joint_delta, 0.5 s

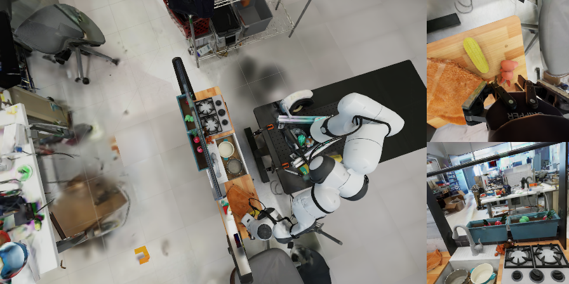R joints 41 72 -5 -71 22 154 36, 597 465 155, 10 20 -97, 25 94 22, 60. Camera 721 45 1360, -4 -15 -99, -96 27 0

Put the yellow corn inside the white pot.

R454341550280502531339500
